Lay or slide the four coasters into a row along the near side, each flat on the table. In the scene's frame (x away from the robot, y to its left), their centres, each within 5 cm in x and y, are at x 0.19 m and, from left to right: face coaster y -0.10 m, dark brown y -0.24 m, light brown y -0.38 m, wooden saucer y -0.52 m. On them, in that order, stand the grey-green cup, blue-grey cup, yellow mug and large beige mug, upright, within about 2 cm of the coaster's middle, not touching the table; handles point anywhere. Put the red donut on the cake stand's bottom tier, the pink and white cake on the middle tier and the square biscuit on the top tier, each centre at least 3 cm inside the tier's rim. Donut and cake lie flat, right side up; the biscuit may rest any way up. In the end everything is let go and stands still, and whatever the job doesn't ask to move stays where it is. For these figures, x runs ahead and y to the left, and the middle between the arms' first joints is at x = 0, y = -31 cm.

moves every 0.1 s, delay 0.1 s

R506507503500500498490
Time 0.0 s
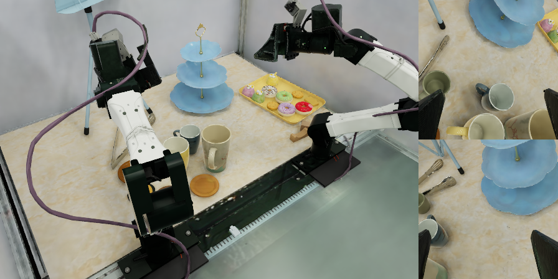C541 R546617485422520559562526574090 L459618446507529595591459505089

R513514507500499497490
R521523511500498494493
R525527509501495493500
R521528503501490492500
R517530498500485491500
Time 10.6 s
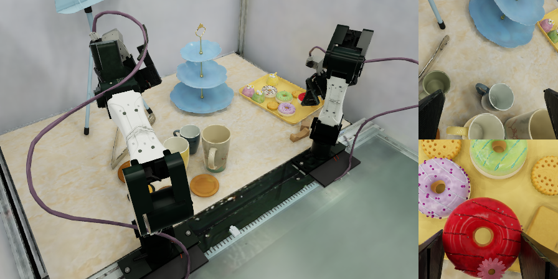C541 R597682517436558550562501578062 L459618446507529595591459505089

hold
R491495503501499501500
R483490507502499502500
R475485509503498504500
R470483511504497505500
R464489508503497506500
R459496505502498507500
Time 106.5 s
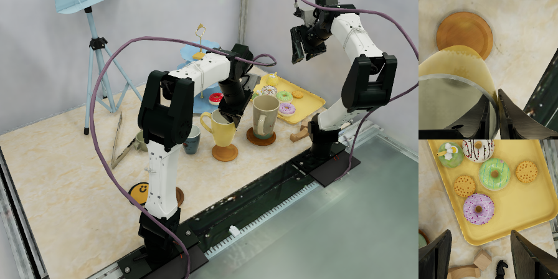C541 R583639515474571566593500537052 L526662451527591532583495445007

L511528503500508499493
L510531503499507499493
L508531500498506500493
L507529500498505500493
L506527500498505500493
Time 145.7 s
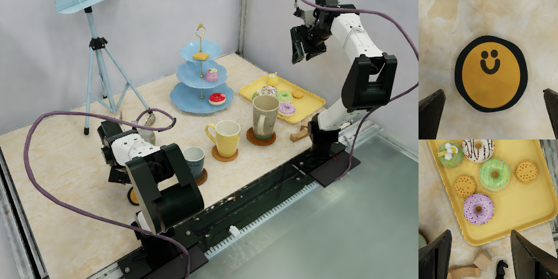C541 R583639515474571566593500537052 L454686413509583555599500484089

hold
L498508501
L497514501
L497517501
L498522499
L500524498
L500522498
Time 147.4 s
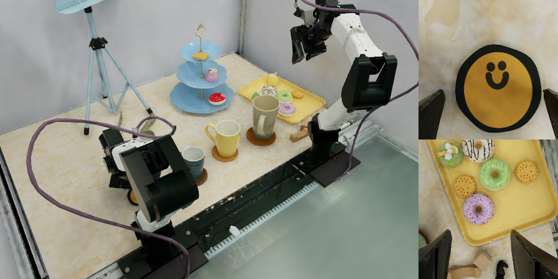C541 R583639515474571566593500537052 L453693415508582556599501484089

L503511494
L502510495
L501506497
hold
L500502499
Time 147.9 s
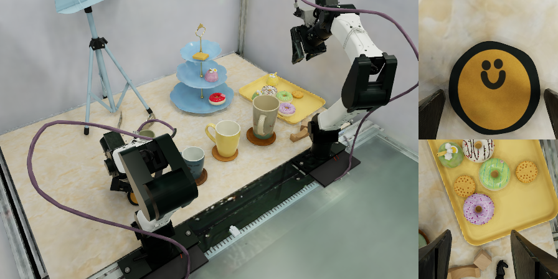C541 R583639515474571566593500537052 L454696414509583555599500484089

L500502499
L500502498
L500502499
L500502498
L500502499
L500502498
L500502498
L500502498
L500502498499500500460
L500502498499500500460
L501501498498500500460
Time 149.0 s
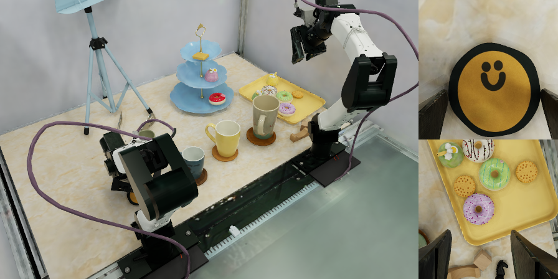C541 R583639515474571566593500537052 L454695414508583556599500484082

L501502497498500500460
L501502497498500500460
L496483504501500501490
L492465511504500503490
L494466508503500502490
L497469507503500502490
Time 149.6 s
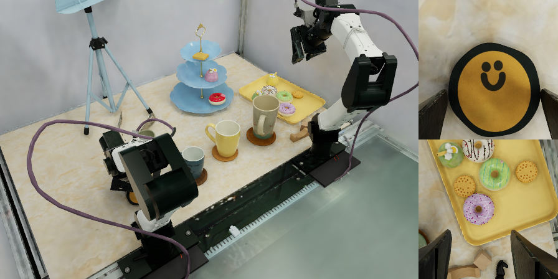C541 R583639515474571566593500537052 L453694415507583555599501485082

L502481500500501500490
L506488495498501498490
L506488495498501497490
L504486499
L502485502
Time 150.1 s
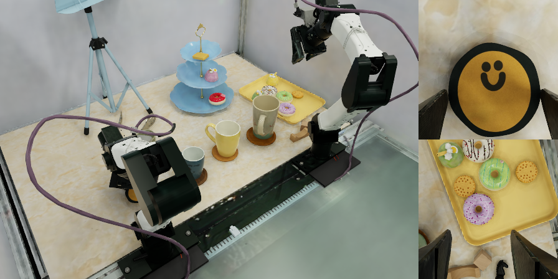C541 R583639515474571566593500537052 L453691413508585553599500485082

L500483505503501500490
L499483507504501501490
L499483508504501501490
L498483508504501501490
L498485508504501501490
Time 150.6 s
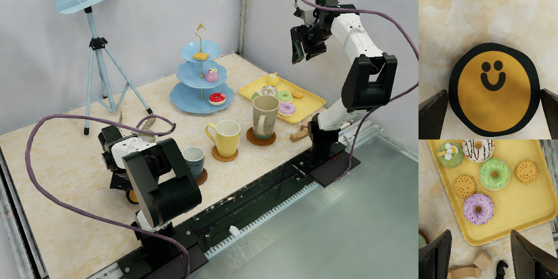C541 R583639515474571566593500537052 L454691412509585552599499485082

L501491505
L503497501
L504500500
L502500500
hold
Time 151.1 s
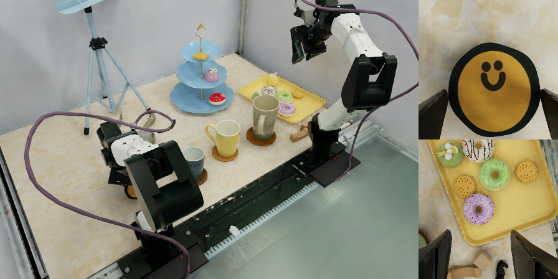C541 R583639515474571566593500537052 L453688413507584554599501485082

hold
hold
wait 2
L508501503
L516501506
L524504508
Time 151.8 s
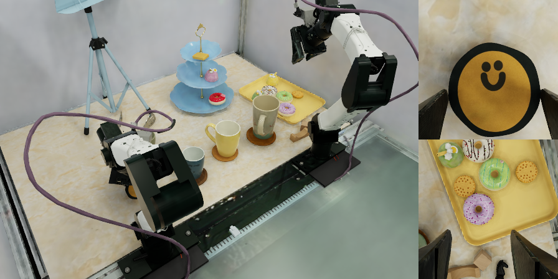C541 R583639515474571566593500537052 L455687414509583554599500484082

L524507508
L516511503499494500490
L510516501498493500490
L505517500498492501490
L505517501499494501490
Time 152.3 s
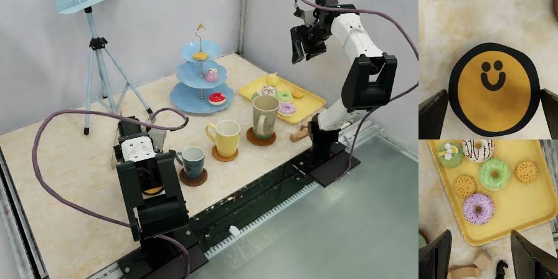C541 R583639515474571566593500537052 L464688417512583555598499480082

L503515500499494501490
L500515500499495501490
L498516499499495501490
L498518499498496502490
L498517498498496502490
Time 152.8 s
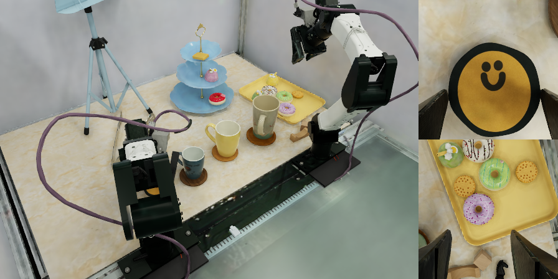C541 R583639515474571566593500537052 L466690418511582556598499482082

L498516498499497502490
L498515498499497502490
L497513498499497501490
L497511498499497501490
L497509497499497501490
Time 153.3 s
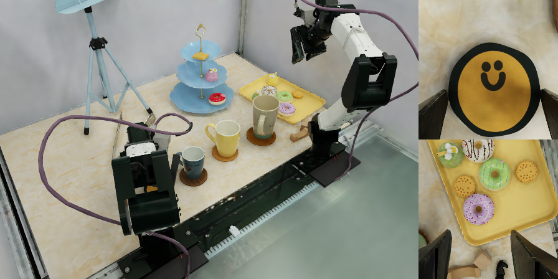C541 R583639515474571566593500537052 L466693418511583555598499482082

L498509496499497501490
L498509496498497501490
L498509496498497501490
L498508496498497501490
L498505498
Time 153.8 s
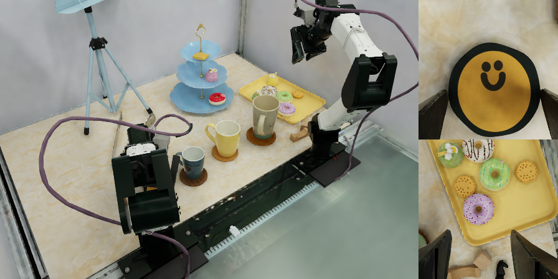C541 R583639515474571566593500537052 L466694418510583555599499484082

L499503499
hold
hold
hold
hold
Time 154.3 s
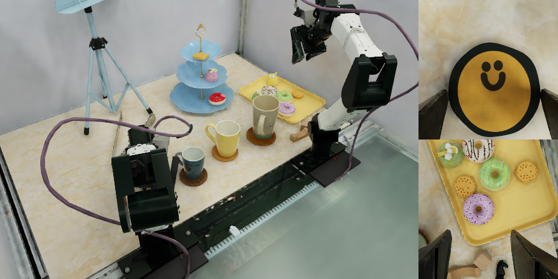C541 R583639515474571566593500537052 L465695418508583555599500486082

hold
L501500499500501500514
L500500499500501500508
L500500500500501500507
hold
hold
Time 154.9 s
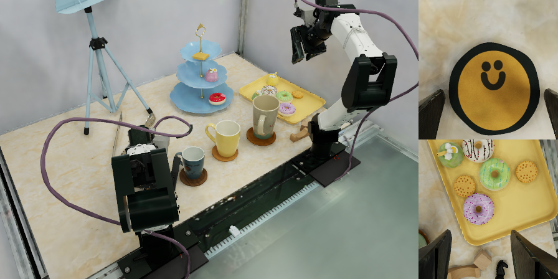C541 R583639515474571566593500537052 L465695417508583554599500486089

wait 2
L499481508503500501500
L497462516506500501500
L497452515505500501500
L498447513503500501500
L500456506498500500500
L502466501493500498500
L499474509491500498500
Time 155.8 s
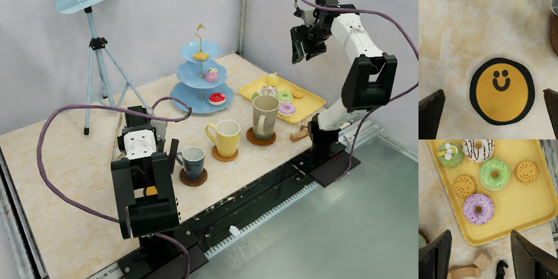C541 R583639515474571566593500537052 L464680423507581559599502485089

L496479518491499498500
L494483527491499499500
L492485531493499499500
L491485535495499500500
L490485536495499500500
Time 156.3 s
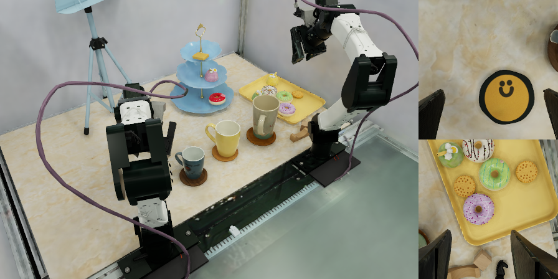C541 R583639515474571566593500537052 L462674433510586550599498484089

L490486537496499500500
L490486537496499501500
L490488537496499501500
L490489535495499501500
L493491524496499501500
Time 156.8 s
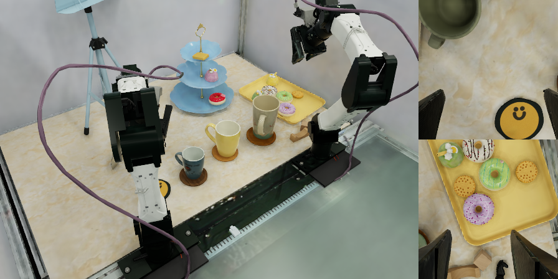C541 R583639515474571566593500537052 L458672448510589545599497484089

L495493519496499501500
L496494514496499500500
L496494517497499500500
L496496516
L497497512
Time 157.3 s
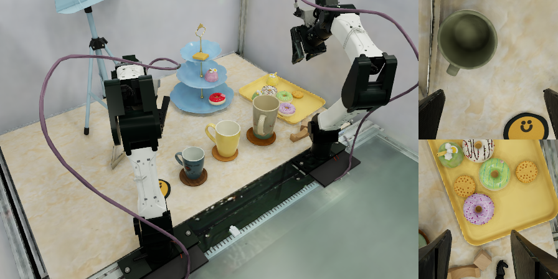C541 R583639515474571566593500537052 L456671457510590542599496484089

L498497510
L498496510
L499495507
L499496506
L499498506
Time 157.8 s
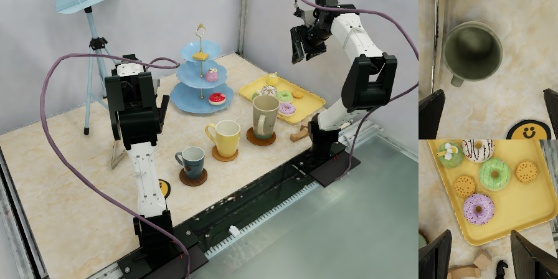C541 R583639515474571566593500537052 L455673460511591541599495484089

L499500507
L499499507
L499496507
L499494506
L499493506
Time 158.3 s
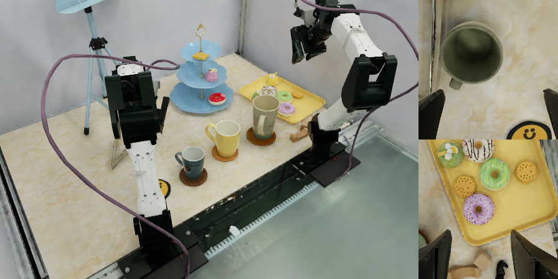C541 R583639515474571566593500537052 L455675460511591539599495484089

L499493506
L500494505
L500497503
hold
hold
hold
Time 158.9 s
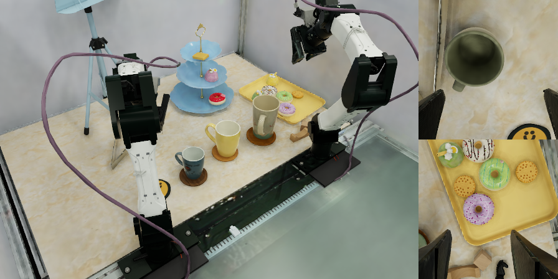C541 R583639515474571566593500537052 L455673462510591541599496485089

L502507502499500500460
L504514505499500500460
L506520507499500500460
L507524507499500500479
L506526505499500500484
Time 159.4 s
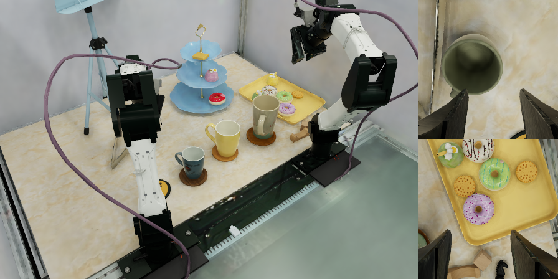C541 R583639515474571566593500537052 L456676464510591541599496485041

L506528502499500500494
L504525499
L503523498
L502520498
L502519497
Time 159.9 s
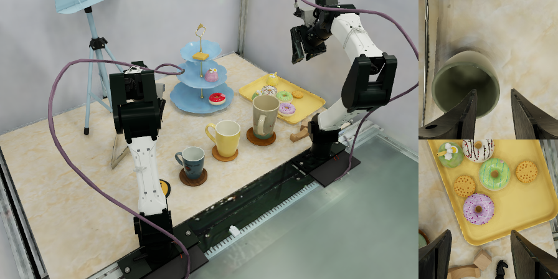C541 R583639515474571566593500537052 L457682467509590542599497485030

L503520496
L502517494
L502517494
L502517493
L502518494
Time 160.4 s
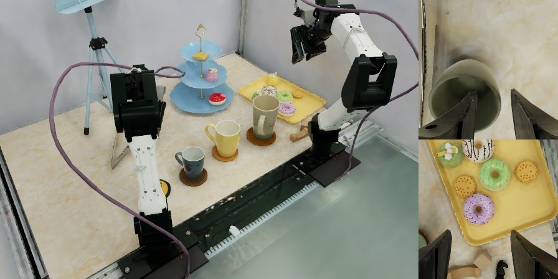C541 R583639515474571566593500537052 L458685468509590543599497485030

L502517493497500499500
L502514492497500499500
L502512492497500499500
L502511491497500499500
L502510491497501499500
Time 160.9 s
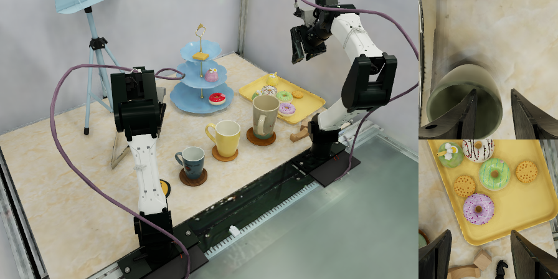C541 R583639515474571566593500537052 L458687469509590543599497485030

L502510491497501499500
L502509491497501500500
L502506495
L501503498
hold
